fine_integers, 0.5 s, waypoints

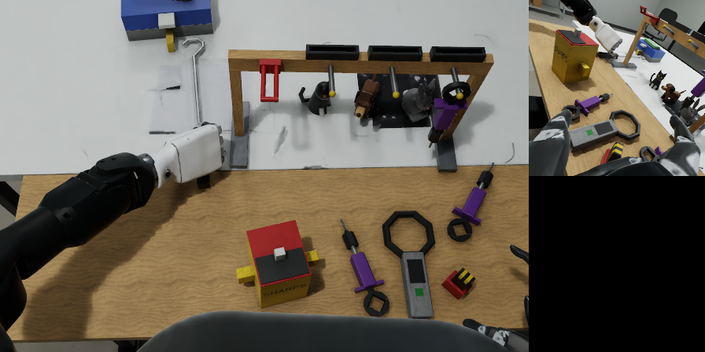R 320 -255 154, 54 79 -28, 82 -43 37, 97, tips 5 80 162, 3 191 169, 0 109 113, -18 110 112, -34 114 112. L 586 168 13, 63 11 -77, 18 -98 0, 22, tips 15 94 167, 16 141 173, 13 100 115, 31 105 113, 47 106 109. Camera 103 25 872, 45 3 -89, 7 -100 0
32045,-25457,15428,-17642,-14320,-16372,9700,484,7969,16206,317,19116,16905,-1,10867,11324,-1803,11038,11198,-3388,11365,11218,58561,16834,1288,-28856,-2541,-10423,2175,1509,9444,16660,1632,14067,17311,1320,10049,11536,3080,10539,11336,4706,10574,10885

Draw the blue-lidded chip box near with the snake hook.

32038,-25444,15453,-17636,-14326,-16377,9700,483,7969,16206,317,19116,16905,-1,10867,11324,-1803,11038,11198,-3388,11365,11218,58493,18686,1721,-28968,-2609,-10709,44,1513,9430,16661,1630,14030,17302,1320,10049,11536,3080,10539,11336,4706,10574,10885
